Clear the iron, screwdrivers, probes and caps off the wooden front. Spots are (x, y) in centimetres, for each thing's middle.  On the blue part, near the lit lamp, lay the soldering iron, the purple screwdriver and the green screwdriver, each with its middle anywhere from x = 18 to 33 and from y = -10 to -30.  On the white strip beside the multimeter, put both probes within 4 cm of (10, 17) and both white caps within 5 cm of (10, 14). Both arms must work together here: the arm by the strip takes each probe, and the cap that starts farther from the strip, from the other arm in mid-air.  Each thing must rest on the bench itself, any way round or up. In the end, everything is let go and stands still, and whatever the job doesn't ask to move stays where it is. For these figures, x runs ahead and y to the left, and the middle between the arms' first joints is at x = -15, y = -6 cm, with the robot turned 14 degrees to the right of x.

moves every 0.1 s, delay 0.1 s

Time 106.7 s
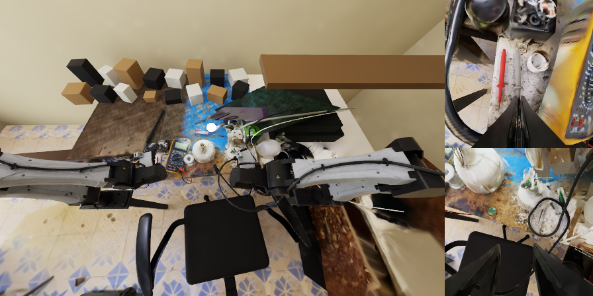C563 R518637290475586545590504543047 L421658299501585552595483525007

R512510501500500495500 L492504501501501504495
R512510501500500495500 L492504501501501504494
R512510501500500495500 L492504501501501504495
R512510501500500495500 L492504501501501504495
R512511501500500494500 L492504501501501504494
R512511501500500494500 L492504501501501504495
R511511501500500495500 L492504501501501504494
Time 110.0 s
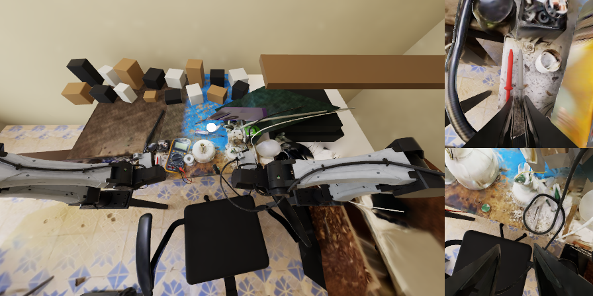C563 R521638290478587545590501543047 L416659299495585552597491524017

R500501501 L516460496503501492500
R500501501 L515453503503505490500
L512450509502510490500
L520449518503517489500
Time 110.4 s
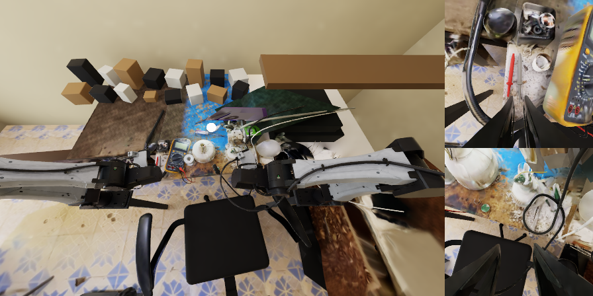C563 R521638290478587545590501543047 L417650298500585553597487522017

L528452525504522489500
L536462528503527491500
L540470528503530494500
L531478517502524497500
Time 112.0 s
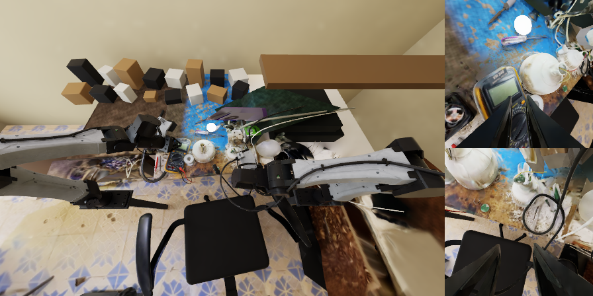C563 R521639290478587545590501543047 L447638326551578535582467453024

L537481519504522491500
L541481522504524490500
L535481520504520491500
L536484517504522491500
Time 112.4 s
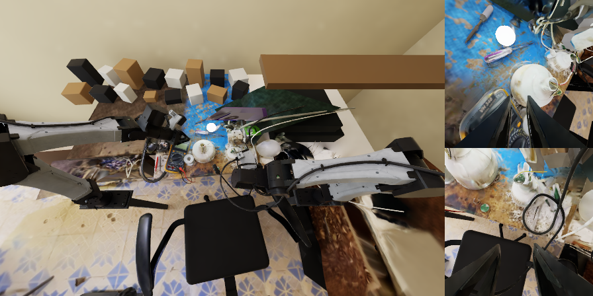C563 R521639290479587545590500543047 L456638333561575525571464439025

L540484518504525490500
L546487521504527490505
L546492518504528490505
L534489510504522491500
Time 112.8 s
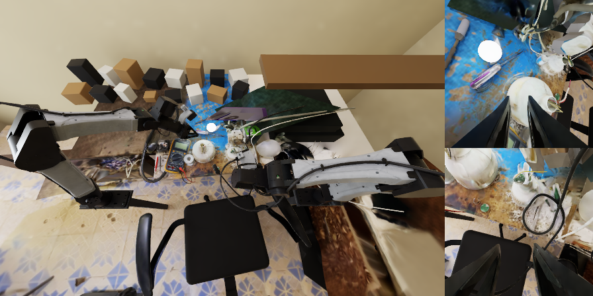C563 R521639290479587545590500543047 L467639340569572513555461426028

L535490506504523490500
L540491506504524490500
L535491507504520490500
L535496500504521490500
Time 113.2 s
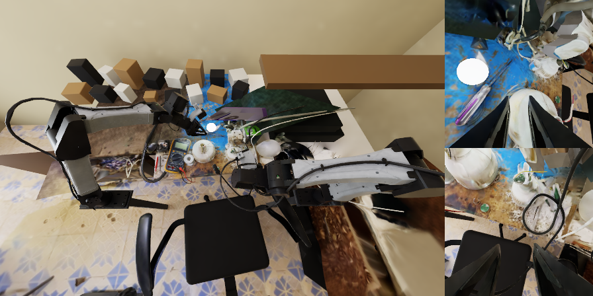C563 R521639290479587545590500543047 L477641343573568499536460416029

L540495495504523490500
L538493495504521490500
L539497491505522490505
L544498486506525490505
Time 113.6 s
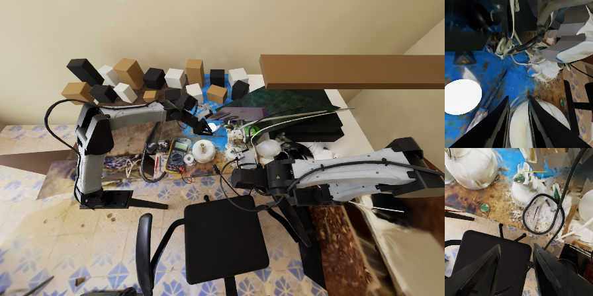C563 R521639290479587545590500543047 L486645345575565486519459411031

L538495486506521490500
L534496480508519490500
L529493478508517491500
L529492479507516492500
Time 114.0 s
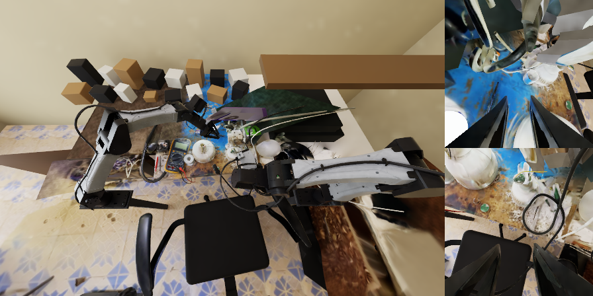C563 R521639290479587545590500543047 L494649342575563478503463407033

L523492482505513493500
L520493483505511493500
L517493485505510494500
L518492485505509494500
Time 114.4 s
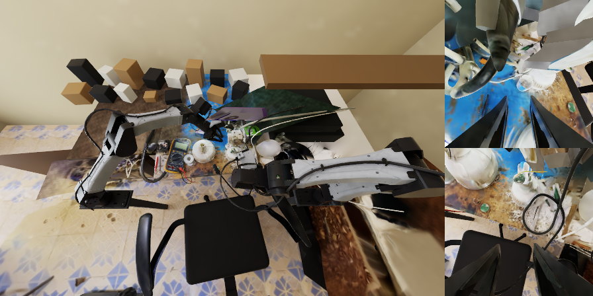C563 R521639290479587545590500543047 L499650338574562474492469405033

L518492485504508494500
L517493485504508495500
L515492489503506495500
L510491494502505495500
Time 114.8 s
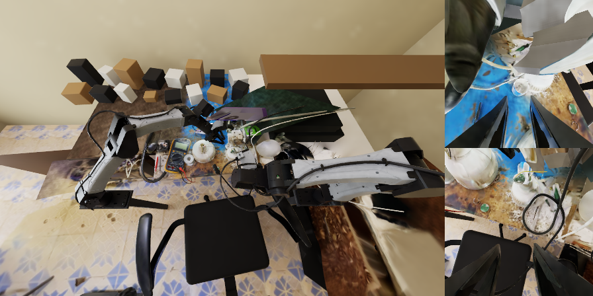C563 R521639290479587545590500543047 L501651336573562472488471405033

L506490497501503496500
L504489499501502496500
L504490498500502496500
L504490498500502496500
L505490496500503496500
L505490496500503497500
L505490496500503496500
L505489496500503496500
L505490496500503496500
L506490496500503496500
L506489496500503496500
L506490496500503496500
L506489496500503496500
L506489496500503496500
L505489496500503496500
L511490495501503495508
L517490494501504493508
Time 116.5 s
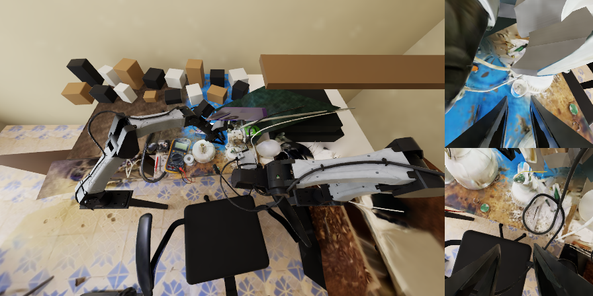C563 R521639290479587545590500543047 L501651335573562472487472405035

L517495494501503494500
L516500493500503495500
L515502490499503496500
L516502489499503496500
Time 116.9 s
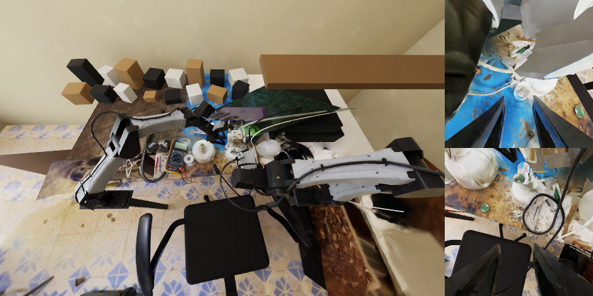C563 R521639290479587545590500543047 L503652336575561473486474404040

L516501489499503497500
L515501489499502497500
L514497492499502496500
L513495493499502496500
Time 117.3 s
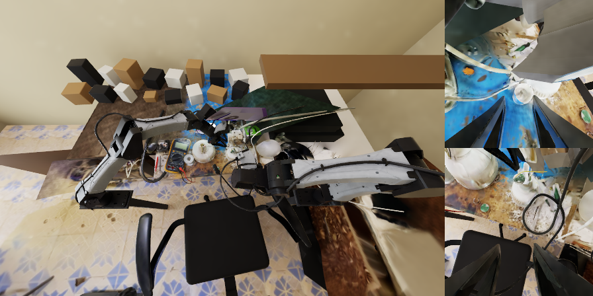C563 R521639290479587545590500543047 L505655335575560472485474405040

L512497492499502497500
L510498493499502498500
L508498494499502499500
L506498495
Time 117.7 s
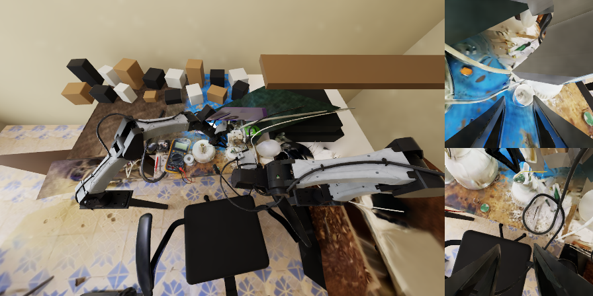C563 R521639290479587545590500543047 L505657334574561472485474405040

L507496496
L507495496
L507495496
L507495496
L507495496
L507495496
L506495495
